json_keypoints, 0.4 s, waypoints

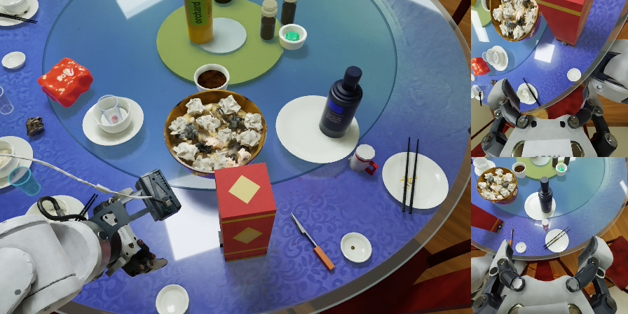R 455 -436 383, 75 31 -58, 39 -92 1, 126. L 386 185 297, 43 -38 -82, -87 -41 -27, 126. Camera 137 77 900, 51 -9 -85, -18 -98 0
{"right": {"points": [365.3, -473.3, 453.1, 427.0, -368.5, 382.8, 483.8, -503.3, 383.8]}, "left": {"points": [334.1, 230.4, 395.4, 322.1, 155.0, 277.5, 449.6, 214.5, 317.1]}}

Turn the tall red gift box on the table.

{"left": {"points": [355.5, 161.3, 411.7, 329.9, 107.1, 284.7, 465.4, 143.2, 326.0]}}
